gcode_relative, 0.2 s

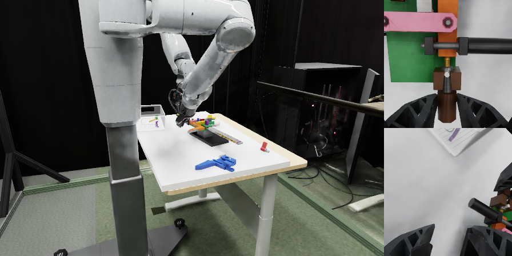R 270 150 80, -1 66 -75, 75 50 43, 39. L 317 267 66, 0 0 -100, -98 -19 0, 18. Camera -75 -883 422, 33 89 -32, 94 -35 0

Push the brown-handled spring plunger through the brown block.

T1 G91 G1 X0.0 Y0.0 Z0.0 A0.0 B0.0 C0.0 S40.1
T2 G91 G1 X0.5 Y-2.7 Z0.1 A0.0 B0.0 C0.0 S0.0
